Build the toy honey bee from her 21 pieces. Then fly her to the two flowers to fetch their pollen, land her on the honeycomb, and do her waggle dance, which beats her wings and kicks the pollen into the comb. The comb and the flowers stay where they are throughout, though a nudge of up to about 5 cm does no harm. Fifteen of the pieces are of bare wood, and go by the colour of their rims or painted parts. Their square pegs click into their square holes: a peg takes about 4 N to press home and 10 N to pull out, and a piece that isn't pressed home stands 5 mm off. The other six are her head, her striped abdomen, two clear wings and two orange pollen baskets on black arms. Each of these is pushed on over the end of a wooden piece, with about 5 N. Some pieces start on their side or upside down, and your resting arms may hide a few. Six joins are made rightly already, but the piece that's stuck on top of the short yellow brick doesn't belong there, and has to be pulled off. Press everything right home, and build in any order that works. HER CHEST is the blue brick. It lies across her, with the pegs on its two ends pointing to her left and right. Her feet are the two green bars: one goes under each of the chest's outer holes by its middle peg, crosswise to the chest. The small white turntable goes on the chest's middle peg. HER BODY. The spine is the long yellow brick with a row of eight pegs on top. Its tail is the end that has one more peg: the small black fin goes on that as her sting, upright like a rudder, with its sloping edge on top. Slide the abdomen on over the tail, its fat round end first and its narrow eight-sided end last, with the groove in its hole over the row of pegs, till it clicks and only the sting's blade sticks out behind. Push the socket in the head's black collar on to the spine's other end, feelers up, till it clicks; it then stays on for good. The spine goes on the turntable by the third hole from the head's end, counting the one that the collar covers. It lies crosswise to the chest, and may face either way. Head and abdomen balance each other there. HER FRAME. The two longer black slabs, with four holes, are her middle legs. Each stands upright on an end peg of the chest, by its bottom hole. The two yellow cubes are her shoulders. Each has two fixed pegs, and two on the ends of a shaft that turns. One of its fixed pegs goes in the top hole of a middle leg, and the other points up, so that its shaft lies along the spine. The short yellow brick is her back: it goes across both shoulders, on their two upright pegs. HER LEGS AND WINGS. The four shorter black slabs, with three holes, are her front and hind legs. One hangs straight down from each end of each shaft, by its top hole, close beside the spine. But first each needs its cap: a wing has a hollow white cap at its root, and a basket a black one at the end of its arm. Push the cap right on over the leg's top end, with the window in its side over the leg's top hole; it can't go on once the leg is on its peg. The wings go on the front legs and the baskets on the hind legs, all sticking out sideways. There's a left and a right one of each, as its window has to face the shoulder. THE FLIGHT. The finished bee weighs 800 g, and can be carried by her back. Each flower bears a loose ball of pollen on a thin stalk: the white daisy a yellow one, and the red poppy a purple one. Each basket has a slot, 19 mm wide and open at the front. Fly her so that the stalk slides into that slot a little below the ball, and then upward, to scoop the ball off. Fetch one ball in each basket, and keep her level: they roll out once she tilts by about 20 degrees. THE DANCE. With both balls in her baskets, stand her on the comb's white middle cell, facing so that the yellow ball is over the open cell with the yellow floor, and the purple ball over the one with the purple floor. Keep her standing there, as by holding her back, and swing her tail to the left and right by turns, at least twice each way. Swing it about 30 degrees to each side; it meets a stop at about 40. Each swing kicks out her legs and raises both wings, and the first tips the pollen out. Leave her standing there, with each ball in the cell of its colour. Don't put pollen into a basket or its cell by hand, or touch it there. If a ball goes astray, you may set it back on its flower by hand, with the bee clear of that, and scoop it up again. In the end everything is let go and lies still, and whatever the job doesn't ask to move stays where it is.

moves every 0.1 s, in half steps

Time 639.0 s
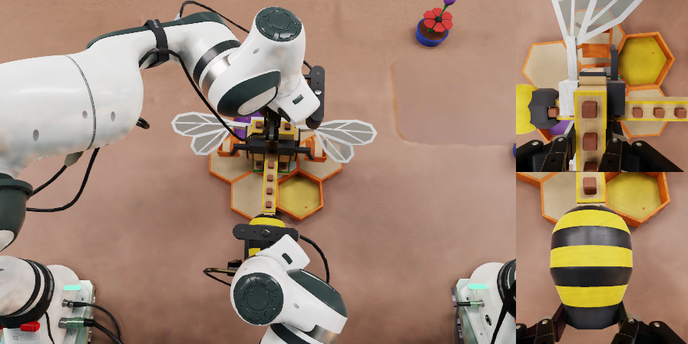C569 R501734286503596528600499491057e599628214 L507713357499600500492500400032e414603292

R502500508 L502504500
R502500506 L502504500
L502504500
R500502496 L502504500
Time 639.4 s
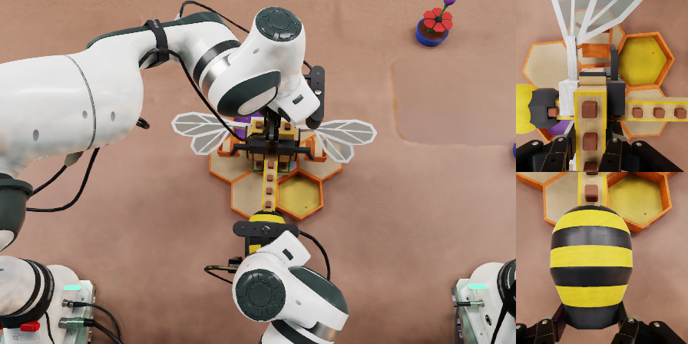C569 R501734288503596529600499493057e598628214 L507713357499600500492500400032e414603292

R500500492 L502504500
R500500490 L502504500
R500500490 L502504500
R500500490 L502504500
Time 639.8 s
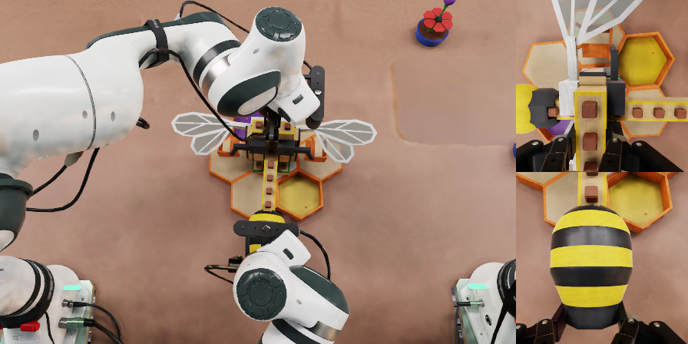C569 R501734288502596529600500493057e599628215 L507713357499600500492500400032e414603292

R500500490
R500500490
R502500492
R502500494 L502504500
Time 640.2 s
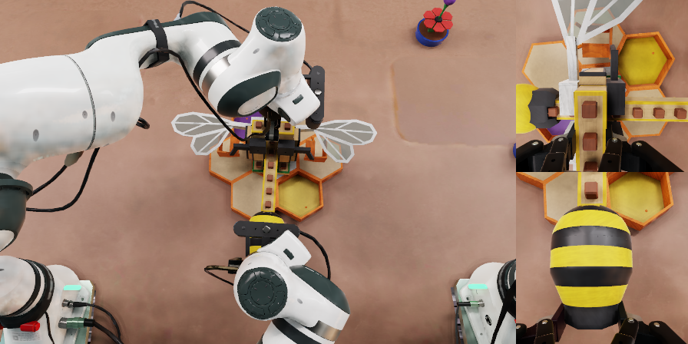C569 R501733287502596527600500493057e599627215 L507713357499600500492500400032e414603292

L502504500
hold
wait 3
R500502510
R502502518 L502504500
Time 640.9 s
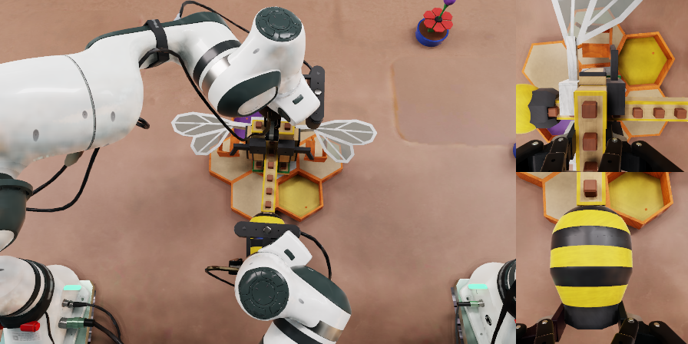C569 R501734287502596527600500493057e599627215 L507713357499600500492500400032e414603292

R502502526
R502502526502500500490
R500502530
R498500532
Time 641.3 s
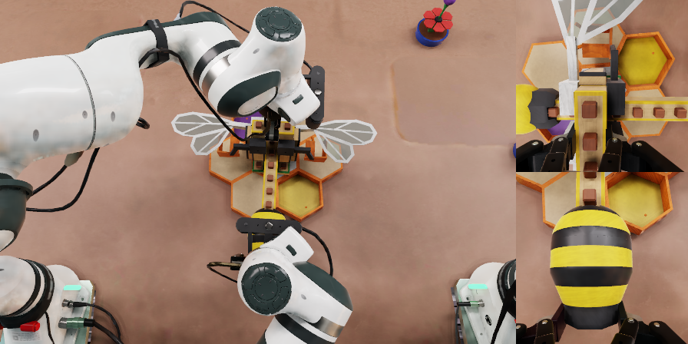C569 R502734289501596528600500494057e599627215 L507713357499600500492500400032e414603292

R498500534
R498500534
R498500534
R498500532
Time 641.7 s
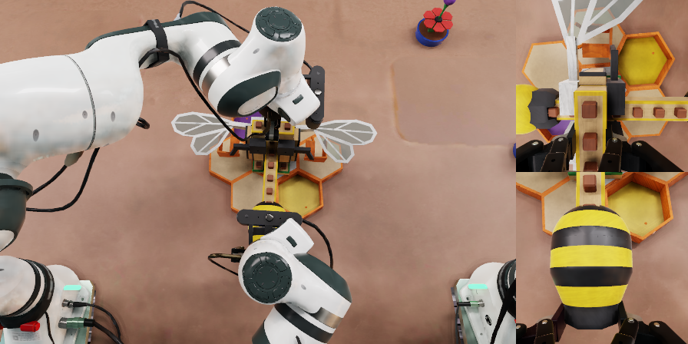C569 R502734293501596528600500494057e597627216 L507713357499600500492500400032e414603292

R498500532
R498500530
R498500530
R498500532
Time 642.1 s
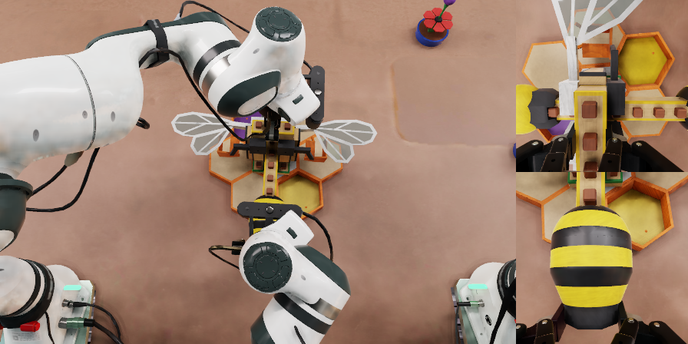C569 R502734297502596528600500494057e596627217 L507713357499600500492500400032e414603292

R498500532
R498500532
R500500534
R500500536
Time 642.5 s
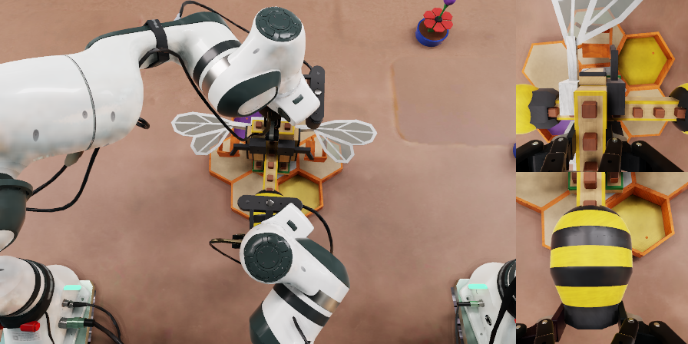C569 R502733300501596528600500494057e594627219 L507713357499600500492500400032e414603292

R500502538
R500502538
R500502538 L502504498
R500502538 L502504498
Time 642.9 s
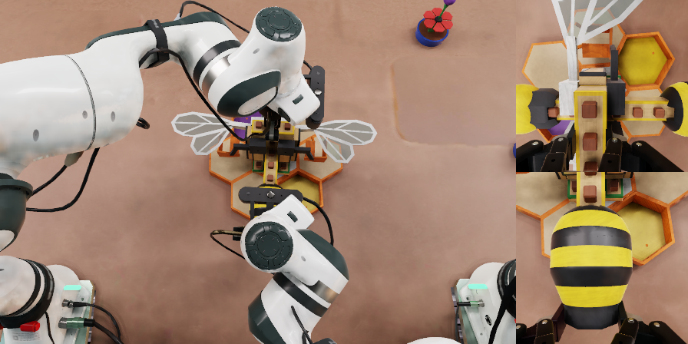C569 R503733304501596528600500494057e593626220 L507713357499600500492500400032e414603292

R500502538 L502504496
R500502538 L502504496
R500502534 L502504496
R498502536 L502504496
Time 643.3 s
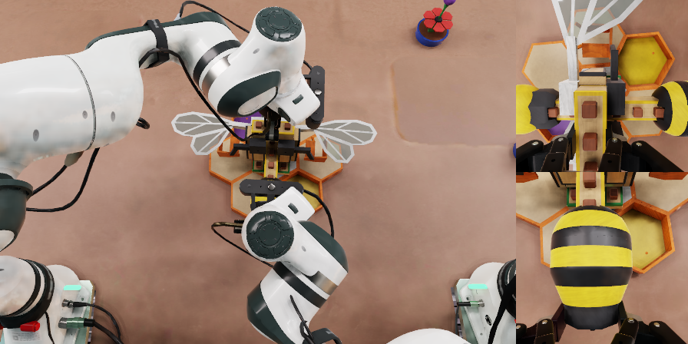C569 R503733308502596528600500494057e592626221 L507713357499600500492500400032e414603292

R498502536 L502504496
R498502538 L502504496
R498504538 L502504496
R498504538502502498490 L502504490
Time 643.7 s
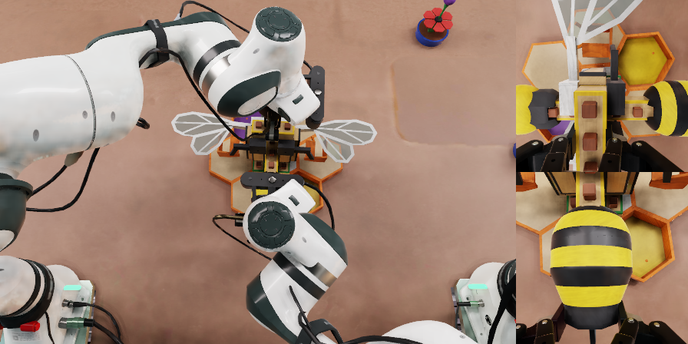C569 R504733311501596528600500494057e590626223 L507713357500600500492500400032e414603292

R498504538504504498490 L502506484
R498502538506504496490 L502506478496500500490
R500502542508504494490 L502506472
R500502540508504494490 L502506472
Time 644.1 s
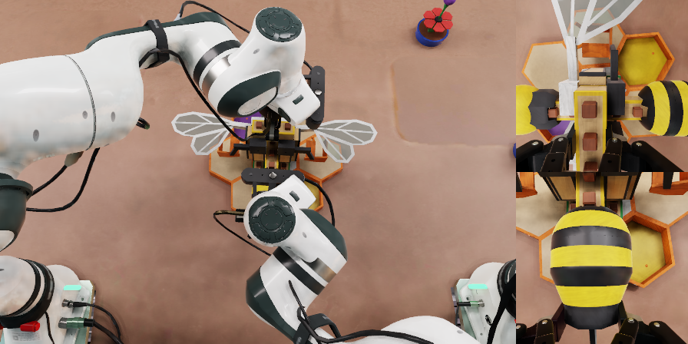C569 R504733313501596528600500494057e590626223 L507713357500600500492500400032e414603292

R502502544506502494490 L502508466
R504500550506500496490 L502508462494500502490
R504500556504500496490 L502508458494500502490
R504498556502502500490 L502508458494500502490
R502498556500506506490 L500508458494500502490
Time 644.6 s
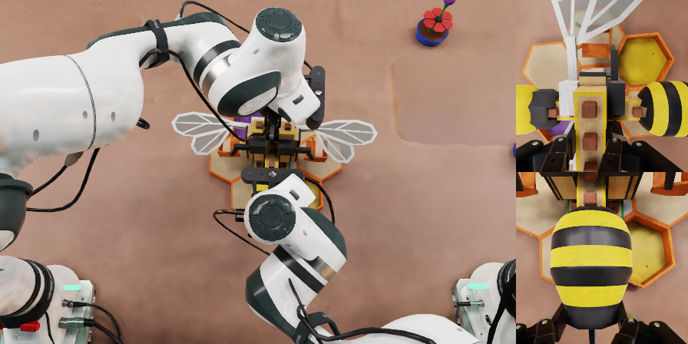C569 R504733313501596528600500494057e589626224 L507713357500600500492500400032e414603292

R502498556504510504490 L500508458494500502490
R504500556508512500490 L500508458494500502490
R506502548510508498490 L500508464494500502490
R506504540510504496490 L500506470
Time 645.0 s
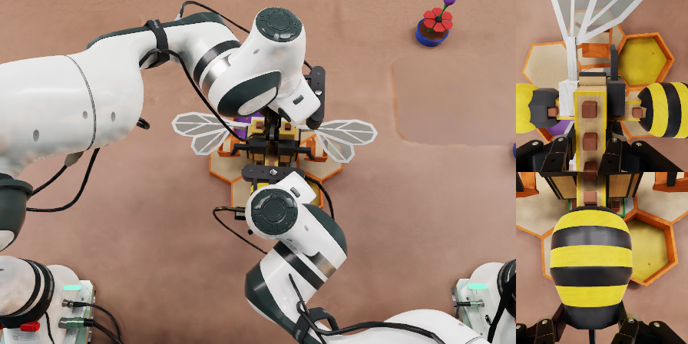C569 R503733313500597525600502493057e589625225 L507713357500600500492500400032e414603292

R504504532510502494490 L500506476496500502490
R504504524508502494490 L500506480
R502506518508502494490 L500504486498500500490
R502506512508500494490 L500504490
R500506506506500494490 L500504494
R500506500506500496490 L500504498
R498506494506500496490 L500502502500500500490
R498506488506500496490 L500502506
R498506488506500496490 L500502506
R498506490506500496490 L500502506
R496506490504500494490 L500502506
R496506490504500494490 L500502506
R496506490504500494490 L500502506
R496506490504500494490 L500502506
R496506490504500496490 L500502506
R496506490504500496490 L500502506
R498506494502500498490 L500504502
R500504498500500500490 L500504500
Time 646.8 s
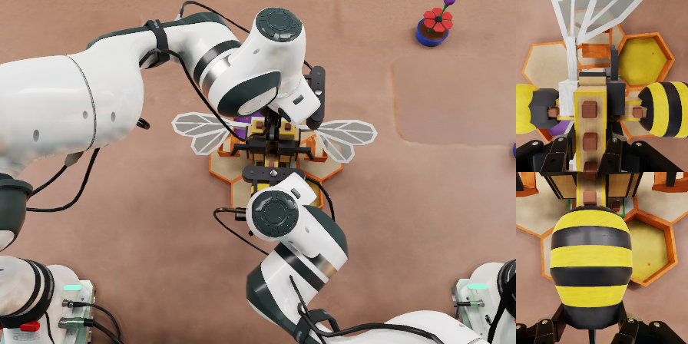C569 R504733313500597526600502493057e590625225 L507713357500600500492500400032e414603292

R500504498500500500514 L500504500500500500514
R500504498500500500513 L500504500500500500513
R498504498500500500513 L500504500500500500513
R498504500500500500508 L500504500500500500507
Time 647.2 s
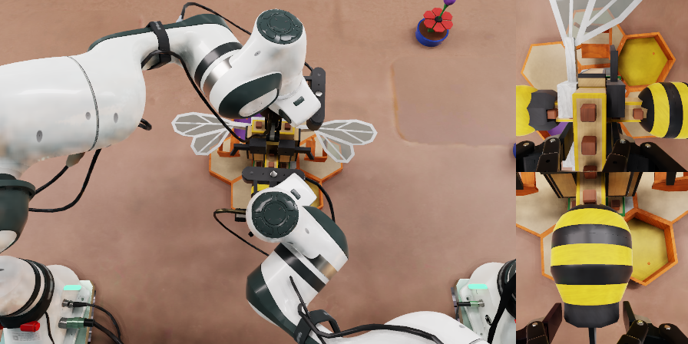C569 R504733313500597526600502494070e590625224 L507715357499600500492500400045e415603292

R500504502
R500502504 L498490500
R500502506 L498488500
R500502506 L496488500
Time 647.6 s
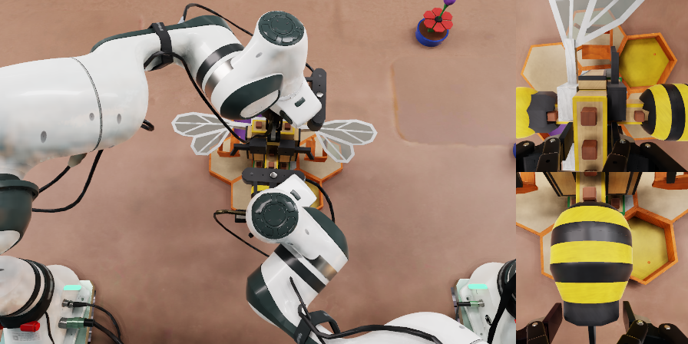C569 R504733312500597526600502494070e590625224 L508715357500600501492501400045e415604292

R500500506 L494492498
R498500506 L492494498
R498500506 L492494498
R498480500 L492474496
R498462494 L492456496
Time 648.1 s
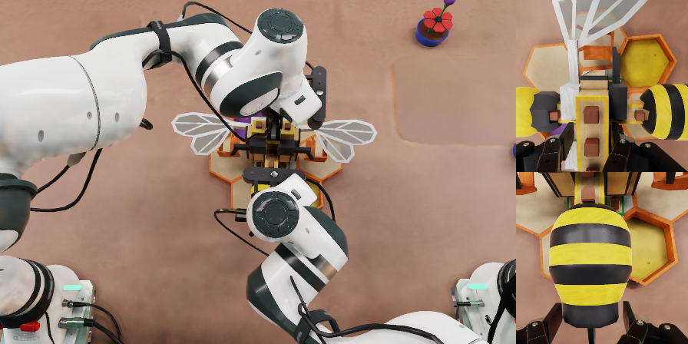C569 R504733313500597526600502493070e590625224 L508714358500600501492501400045e415604292

R498442486 L494440496
R500430478 L494430498
R506428478498494496500 L480434502
R510432486498488492500 L464440506
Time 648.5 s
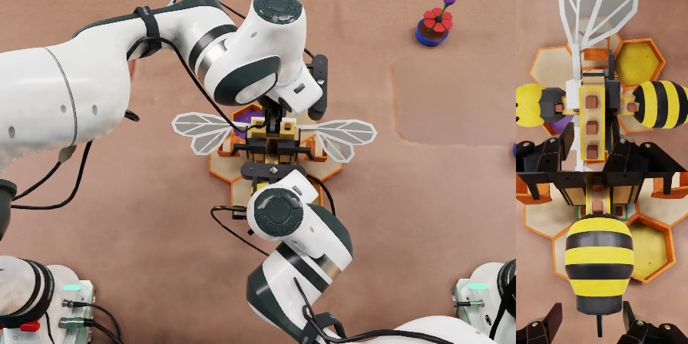C569 R502725312497596527600505494070e593623223 L507703357501600499492499400045e411601291

R514446502496480490500 L436458510
R514458514494472488500 L414472512
R514466520492468488500 L400484510
R514470524490466488500 L390492506
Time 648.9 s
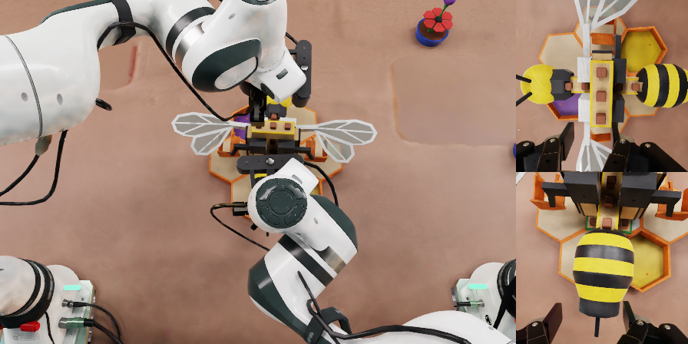C569 R503719315496596527600502507070e594621224 L497698360500600500494500400045e404597291

R512472526490466490500 L388492502
R510472528488464490500 L388492502
R508478518490474492500 L416496498502506500500
R506476518492472492500 L418496498502506498500
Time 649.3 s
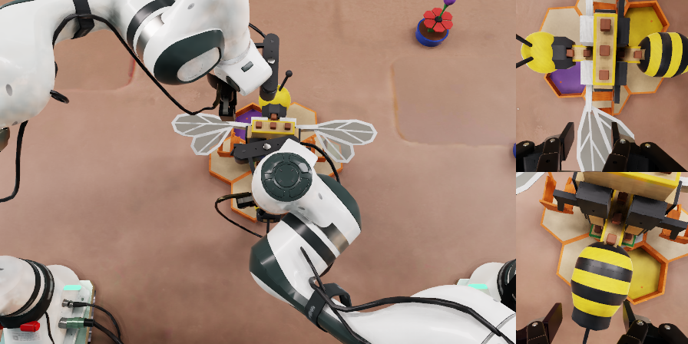C569 R504717319496597524598499520070e594617229 L484696362499600499495499400045e395594289

R502474520492470492500 L416496502502506498500
R500470526494464492500 L406496506504506498500
R498474522494472494500 L426498506504506498500
R496472524494472494500 L422496504504506498500
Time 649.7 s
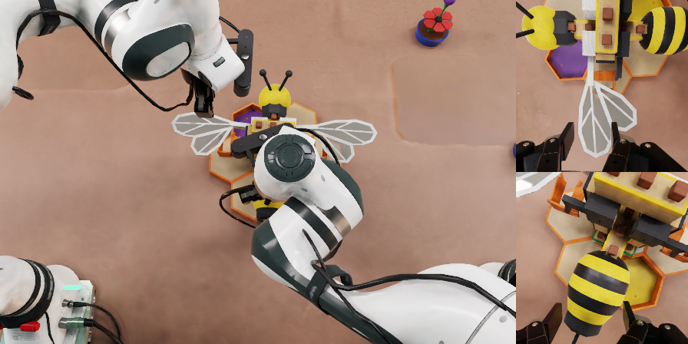C569 R505716323495598521594497535070e594613234 L472694363499600499495499400045e385592287

R496470526494470494500 L418494504502508498500
R496468530494466494500 L408494506502508498500
R496472522494474494500 L426496504502506498500
R496472522492472494500 L420494502502506498500
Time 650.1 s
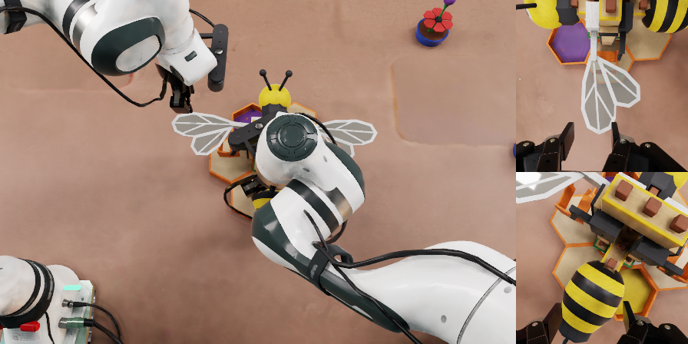C569 R505713328495598519588496547070e593611239 L461693365499600499495499400045e378591285

R496472524492468494500 L416494500502506498500
R496472526492464492500 L406492502502506498500
R494476518492472494500 L424494500502506498500
R494474518492472494500 L420492498502506498500
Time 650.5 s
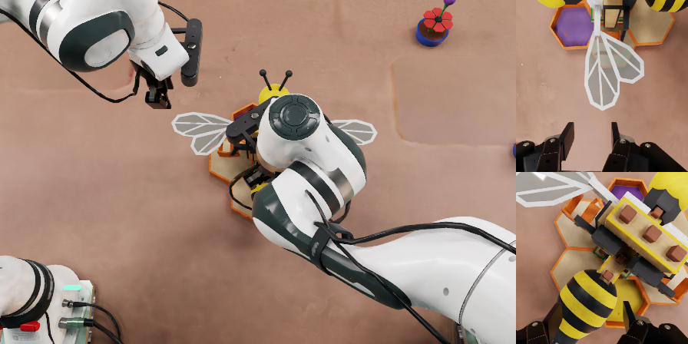C569 R505711333494598517581495559070e593608244 L450691367500600499495499400045e370590283

R496472518490470492500 L414492498502506500500
R498470522490466492500 L404492500502508500500
R496474516492472492500 L424494498502506500500
R498470526490466492500 L450496494502506498500
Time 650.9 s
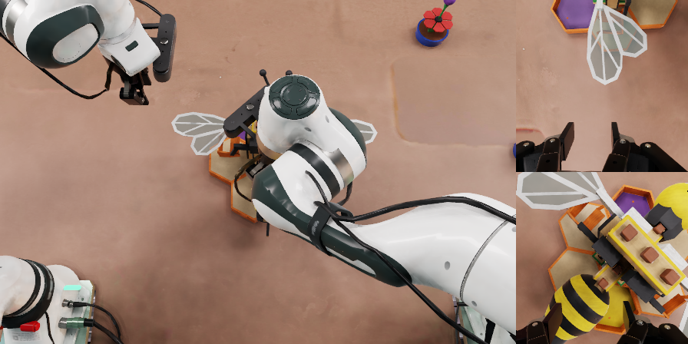C569 R506709337494599515572494569070e593606249 L438690369500600500495500400045e363590280

R498466532490458490500 L476500490502506500500
R500460542490450488500 L490504490502508502500
R500454548488446490500 L494506494502508502500
R500450550488446490500 L494506494500508502500
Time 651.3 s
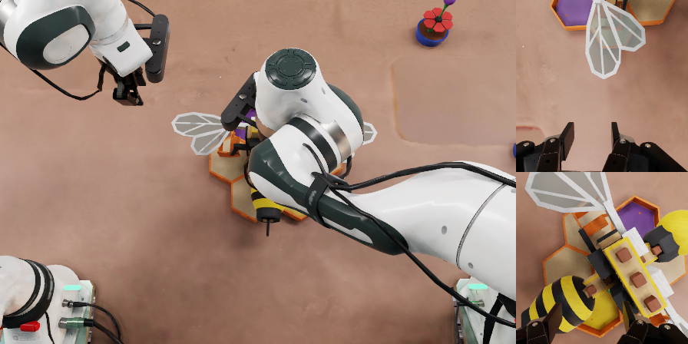C569 R506707343495599511553494584070e592605257 L436690368500600500494500400045e361591278

R500450550488444490500 L498504494
R500450546490448490500 L500500496
R498454542492454490500
R500456534494460490500
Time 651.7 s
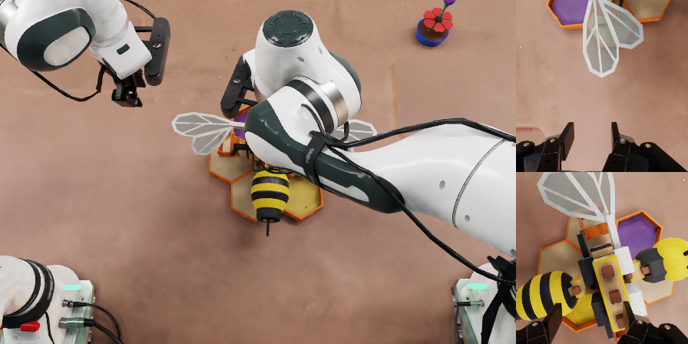C569 R506703351496600505531496595070e590604265 L436690368499600500492500400045e361591278

R500464522496472492500
R500468516496476492500
R502470514498478492500
R504470516498478492500
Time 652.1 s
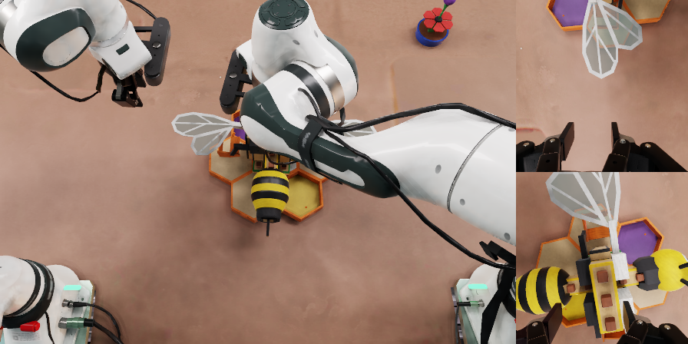C569 R506701353497600503521498598070e589605268 L436690367500600500492500400045e360591278

R506468520498480492500
R506468522498480492500
R506468524498480492500
R506472518500486492500
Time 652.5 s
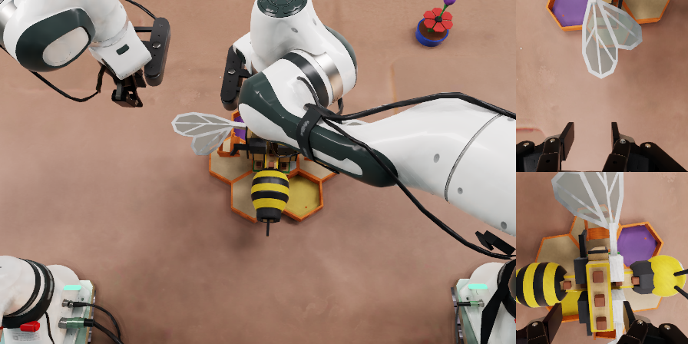C569 R506700356497600501511499599070e589605270 L436690367500600500492500400045e360591278

R506474514500490492500
R506478508502494492500
R504480506502494492500
R506480506502496492500
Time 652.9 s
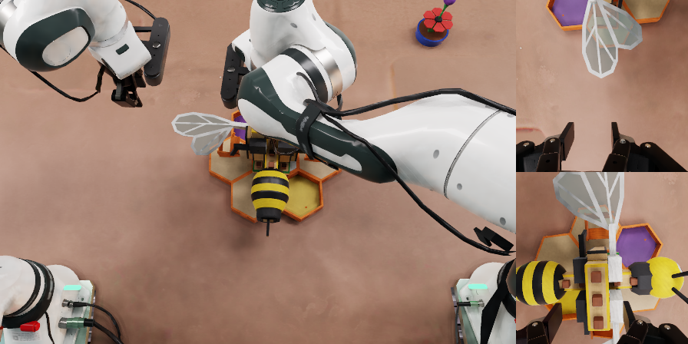C569 R506699356498600501509499600070e588605271 L436690367500600500492500400045e360591278

R506480506502496492500
R504482506
R502488506
R500494502
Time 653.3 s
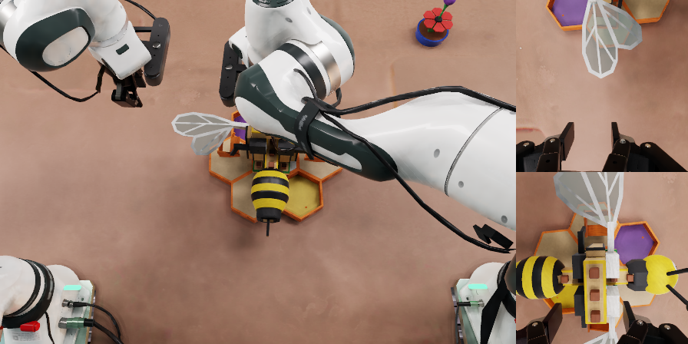C569 R507697357500600502507498600070e588605272 L436690367500600500492500400045e360591278

hold
hold
hold
hold
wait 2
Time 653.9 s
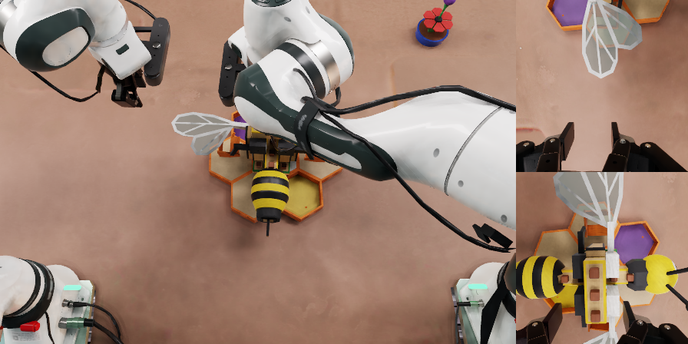C569 R507697357501600501508498600070e588606272 L436690367500600500492500400045e360591278

hold
R500520500
R500538500
R500554500
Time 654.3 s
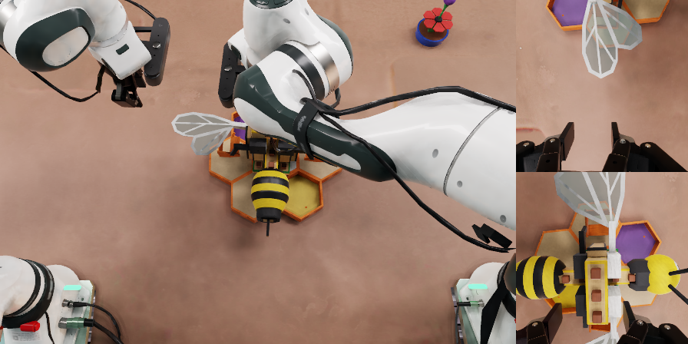C569 R507698356501600501508499600070e588606272 L436690367500600500492500400045e360591278

R500564504
R498554508
R494552510
R490548510
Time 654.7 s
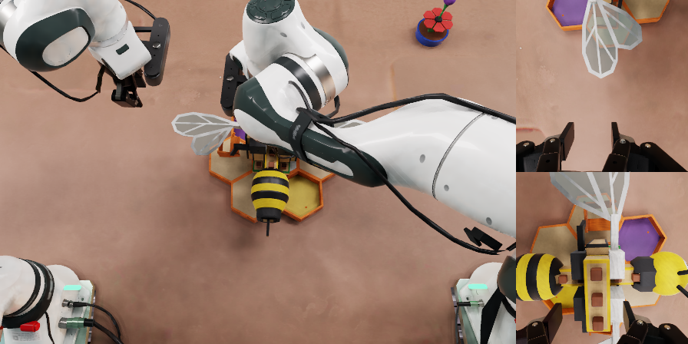C569 R508704356504600501508499600070e586607272 L436690367500600500492500400045e360591278

R488546510500500506500
R490544510500498506500
R490540510500498506500
R490538510500498506500
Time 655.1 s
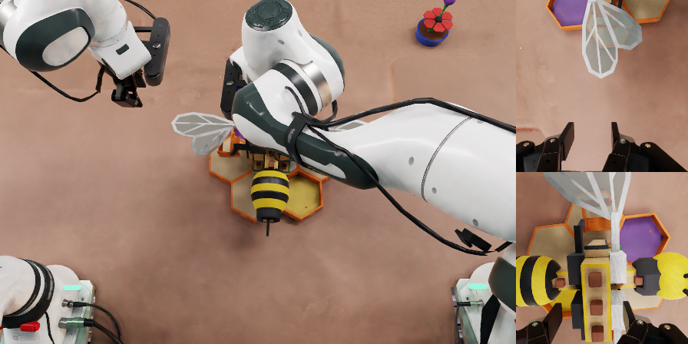C569 R508708356504600500509499600070e585608272 L436690367500600500492500400045e360591278

R490534510502496506500
R490534510502496508500
R490534508502496508500
R492530508500496508500
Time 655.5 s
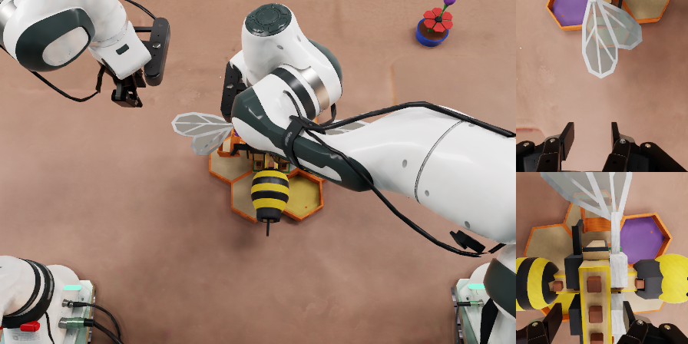C569 R508711356504600501509499600070e584609272 L436690367500600500492500400045e360591278

R492524508500496506500
R492518510500498506500
R490516510500498508500
R490516508500498508500
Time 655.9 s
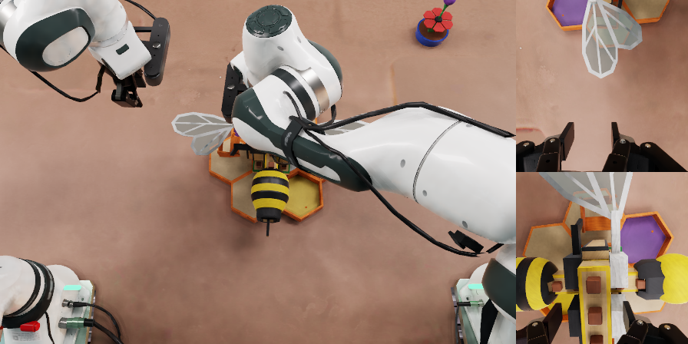C569 R508712356503600500509499600070e583610272 L436690367500600500492500400045e360591278

R490516508502496506500
R494514508
R498510506
R500506504
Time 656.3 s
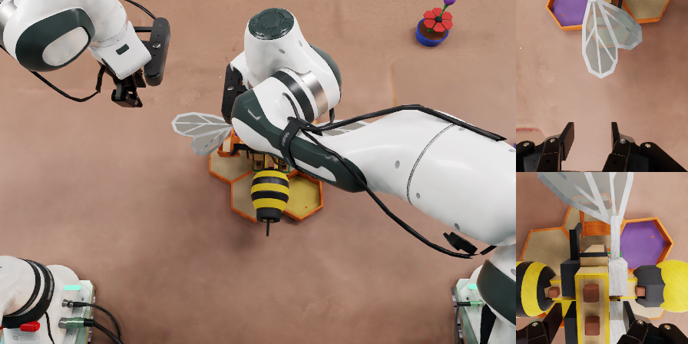C569 R506714357501600501507499600070e582610272 L436690367500600500492500400045e360591278

hold
R502496500
R502494498
R500494496
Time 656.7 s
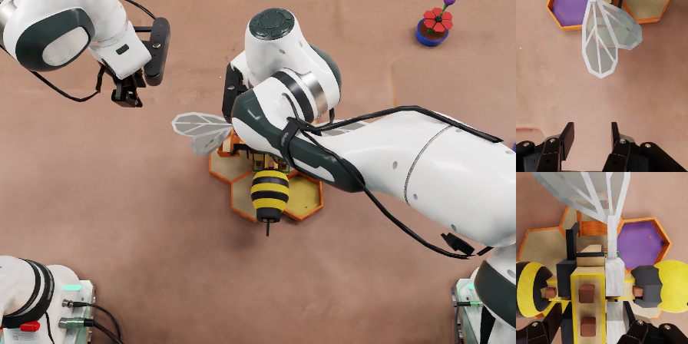C569 R507714358501600501507498600070e582611272 L436690367500600500492500400045e360591278

R500496494
R500498494
R500500494
R502500496
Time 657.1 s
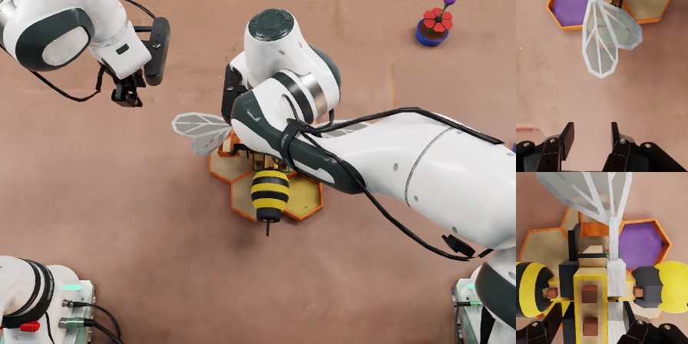C569 R506714357501600502507498600070e582611271 L436690367500600500492500400045e360591278

hold
R502500498498502500460
R502498498498502500460
R500498498498502500460
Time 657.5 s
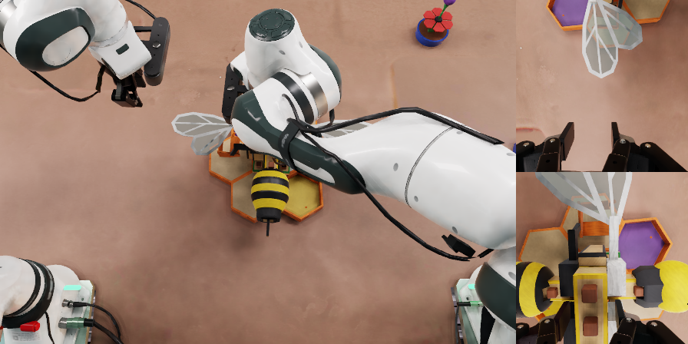C569 R506714357501600502507498600046e582611271 L436690367500600500492500400045e360591278

R500498498498500500460
R500498498498500500461
R500498498498500500468
R500498498498500500468
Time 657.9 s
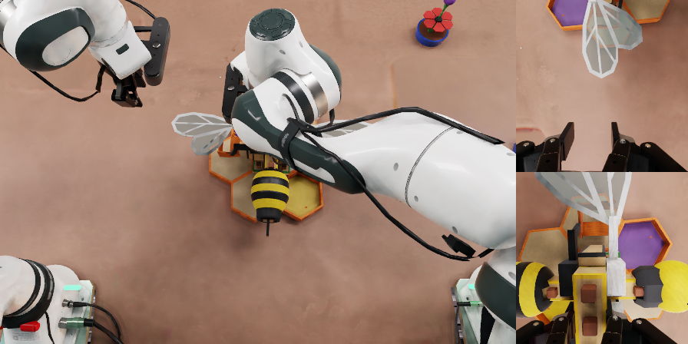C569 R507714357501600501507499600032e582611271 L436690367500600500492500400045e360591278

R500498498498500500468
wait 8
R500474498
R502450500
R514436512502506500490
R526424528504510502490
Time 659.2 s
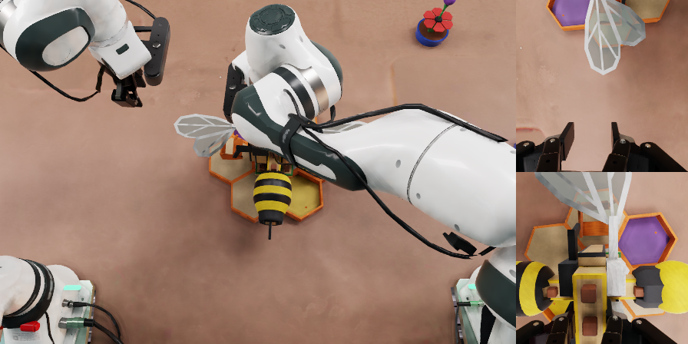C569 R508712356503600498508502600032e583610272 L436690367500600500492500400045e360591278

R546430546506518504490
R564442554508524502490
R570458552508524502490
R578472548506526500490
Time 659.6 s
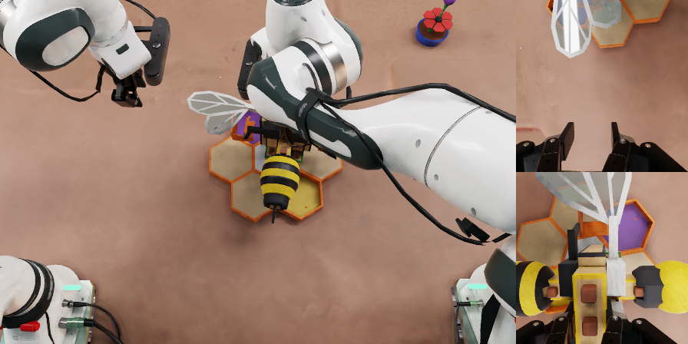C569 R517706364502600498518501598032e585608273 L436690367500600500492500400045e360591278

R582480546506526500490
R578482546506526502490
R578482550508526502490
R578480552508528502490
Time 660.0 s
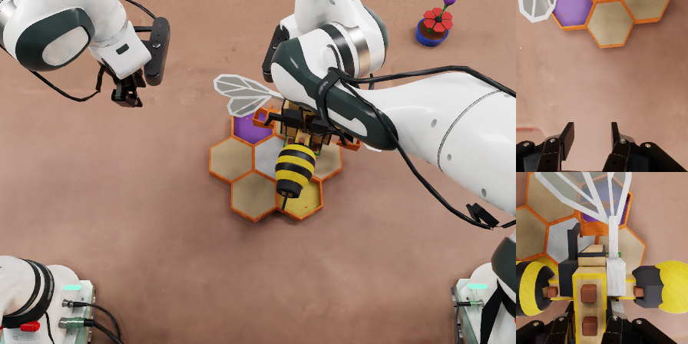C569 R529707370503600497531502595032e587606274 L436690367500600500492500400045e360591278

R572480552510528502490
R572480556510528504490
R572482560510528504490
R570482558510526504490
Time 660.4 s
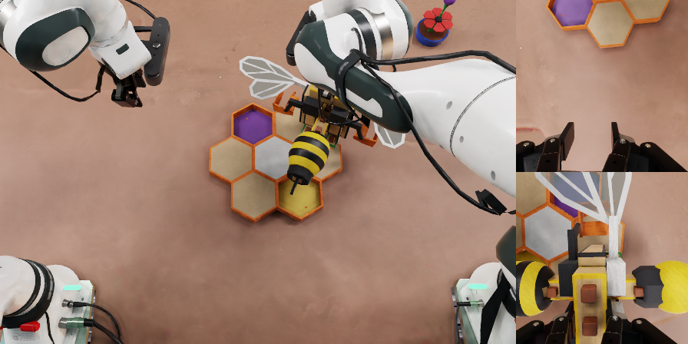C569 R541707376503600496543502590032e589605275 L436690367500600500492500400045e360591278

R572482562510528504490
R572484566510528504490
R570484564510528504490
R570484566510528504490
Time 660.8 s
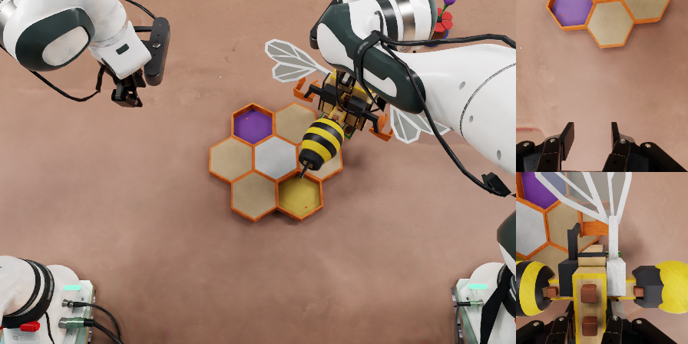C569 R553707383503600496554501584032e590604278 L436690367500600500492500400045e360591278

R572484568510530504490
R568484566510528504490
R568484568510530504490e522488528
R570484570510530504490e520490530
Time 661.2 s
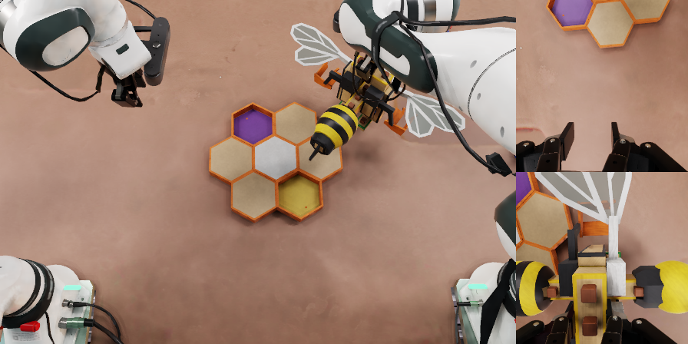C569 R565707390503600496565501576032e591604282 L436690367500600500492500400045e360591278

R566484568510528504490
R568484568510528504490
R568484570510530504490
R562484568510528504490
